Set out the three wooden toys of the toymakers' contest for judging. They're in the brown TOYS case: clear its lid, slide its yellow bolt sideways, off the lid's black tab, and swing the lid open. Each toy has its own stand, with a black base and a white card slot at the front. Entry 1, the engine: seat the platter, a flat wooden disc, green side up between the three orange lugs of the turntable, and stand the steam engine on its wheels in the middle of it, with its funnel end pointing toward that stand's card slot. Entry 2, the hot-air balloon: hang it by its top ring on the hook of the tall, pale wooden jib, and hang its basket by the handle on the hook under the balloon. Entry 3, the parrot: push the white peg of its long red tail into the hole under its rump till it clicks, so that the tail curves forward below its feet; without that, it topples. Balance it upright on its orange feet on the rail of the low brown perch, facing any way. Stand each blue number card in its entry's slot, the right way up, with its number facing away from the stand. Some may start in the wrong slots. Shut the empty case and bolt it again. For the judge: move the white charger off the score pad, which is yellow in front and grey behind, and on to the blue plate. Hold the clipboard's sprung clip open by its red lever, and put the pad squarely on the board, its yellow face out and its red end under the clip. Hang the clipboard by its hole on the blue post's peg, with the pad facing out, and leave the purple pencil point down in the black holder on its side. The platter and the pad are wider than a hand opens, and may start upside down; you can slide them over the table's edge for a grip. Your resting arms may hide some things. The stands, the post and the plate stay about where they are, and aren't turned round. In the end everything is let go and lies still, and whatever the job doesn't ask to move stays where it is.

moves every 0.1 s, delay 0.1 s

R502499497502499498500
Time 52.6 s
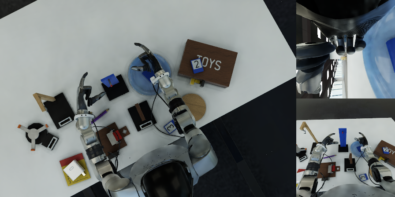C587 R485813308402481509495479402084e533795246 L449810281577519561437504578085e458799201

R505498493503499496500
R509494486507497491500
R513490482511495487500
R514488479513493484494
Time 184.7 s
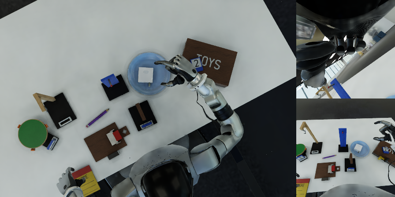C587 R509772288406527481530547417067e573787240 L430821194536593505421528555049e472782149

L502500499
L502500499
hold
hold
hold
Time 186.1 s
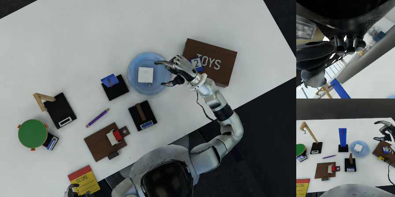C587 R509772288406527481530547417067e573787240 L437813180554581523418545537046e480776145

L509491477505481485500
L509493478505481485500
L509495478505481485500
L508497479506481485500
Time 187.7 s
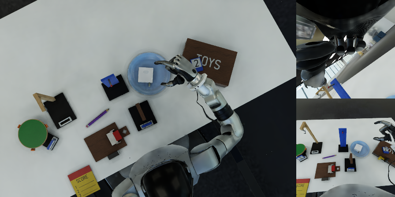C587 R509772288406527481530547417067e573787240 L446815161547525584457590498040e482772143

L503518495505481483500
L503520496504481483500e490504502
L503521497504482483500e489504502
L502524499504482484500
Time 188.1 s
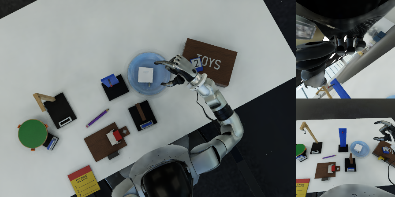C587 R509772288406527481530547417067e573787240 L446820161533512594475597497040e479775144

L502528501504481484500
L501527505503483485500
L501524507502486486500
L501517505501490490500
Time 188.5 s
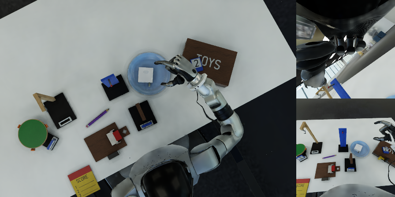C587 R509772288406527481530547417067e573787240 L445829163515501599491600500039e475780147

L502511506499494493500
L501507508499497496500
L501505510499498497500
L502505510
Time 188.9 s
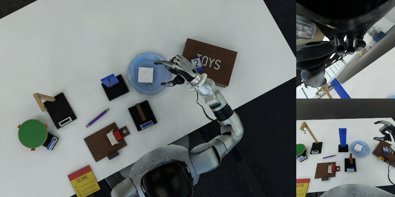C587 R509772288406527481530547417067e573787240 L444832167508500600497600501039e474783149

L502504508
L502503505
L501503505
L502502506
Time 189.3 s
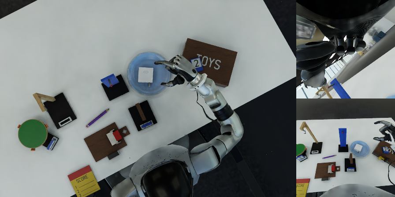C587 R509772288406527481530547417067e573787240 L444833169508500600498600500039e475783149

L501502507
L501502505
L501502502
L502502500
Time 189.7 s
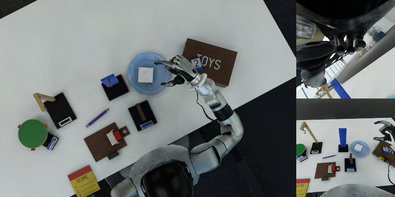C587 R509772288406527481530547417067e573787240 L444833172508500600498600500039e475784150

L502501499
L502501499
L502501499
L502502499
L502501499
L502501499
L502501499
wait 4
L500500503
L500500506
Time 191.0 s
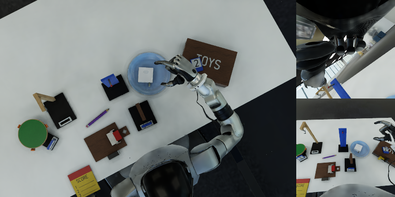C587 R509772288406527481530547417067e573787240 L445834172507500600499600500039e475784150

L500499514501500499500
L500499520
L500499521502500500492
L499498519501500501492
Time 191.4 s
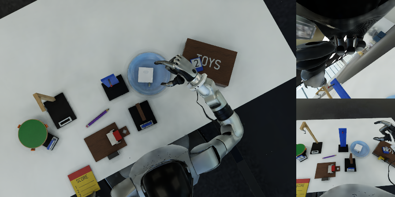C587 R509772288406527481530547417067e573787240 L446834176507500600501600500037e476785150

L498498513501500501490
L498498510501501501494
L498498506501501501494
L498498505
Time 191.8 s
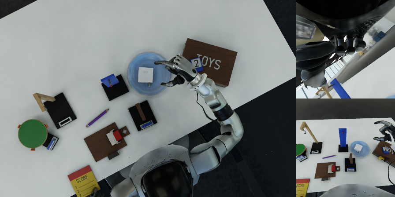C587 R509772288406527481530547417067e573787240 L446834179506500600501600500025e477787151

L498498504
L498499503
L498499503
L498499503
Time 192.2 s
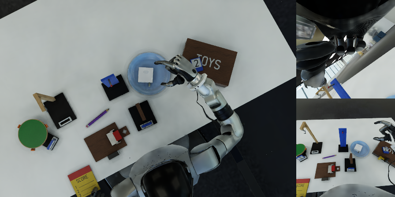C587 R509772288406527481530547417067e573787240 L446834180507500600501600500022e477787151

L498499502
L499499501
L499499501500500501480
L499499501500500501480
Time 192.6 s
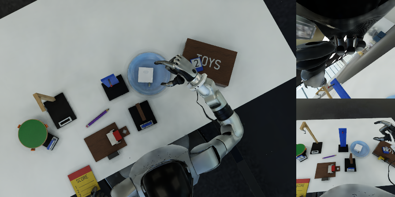C587 R509772288406527481530547417067e573787240 L445834180507499600501600501014e477787151

hold
hold
hold
L500498500
L500496500
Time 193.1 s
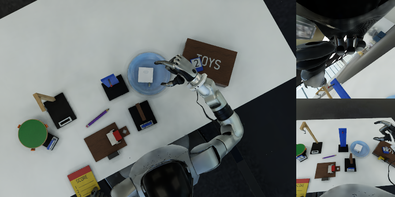C587 R509772288406527481530547417067e573787240 L445833180507499600500600501006e477787151

L501489500
L501483499
L500477499
L500475500
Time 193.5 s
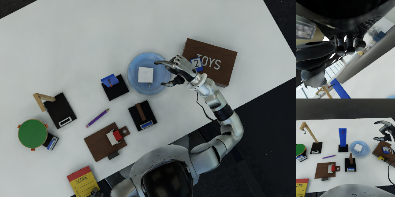C587 R509772288406527481530547417067e573787240 L445830180507499600500600501006e478785150

L499478501
L499482501
L499490500
L500495499
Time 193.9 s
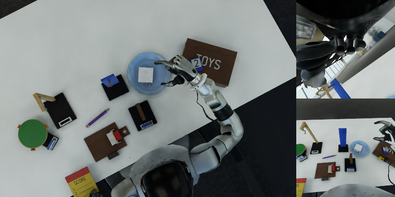C587 R509772288406527481530547417067e573787240 L445823180507499600500600501006e479783148

L500498499
L500498499
L500498499
L499498499
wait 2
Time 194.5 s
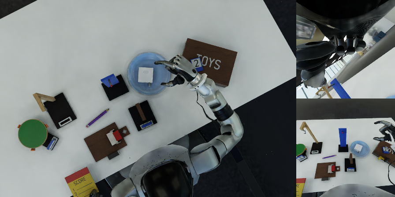C587 R509772288406527481530547417067e573787240 L445822180507499600500600501006e479782148

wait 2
R496501496502499498505 L501498498499503500497
R492502493503498496505 L502496496498506500497
R484506484507495492505 L504493494497512501497
R478509479509493488500 L506492493497517501497
